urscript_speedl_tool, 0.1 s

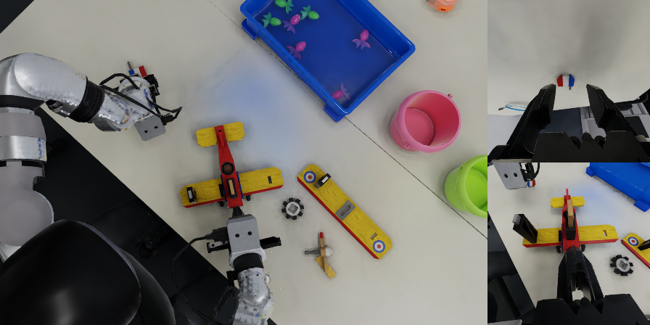R -8 827 13, -18 58 80, 98 2 21, 0. L -211 871 266, -20 88 42, -93 -3 -37, 44. Camera 905, 0 99 13, 100 0 0

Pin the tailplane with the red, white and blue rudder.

speedl(in_tool([0.000, 0.000, 0.000, 0.00, 0.00, 0.00]), a=5) # right
rq_move(255) # right
speedl(in_tool([-0.006, -0.001, 0.003, -0.01, -0.03, 0.01]), a=5) # left
rq_move(118) # left
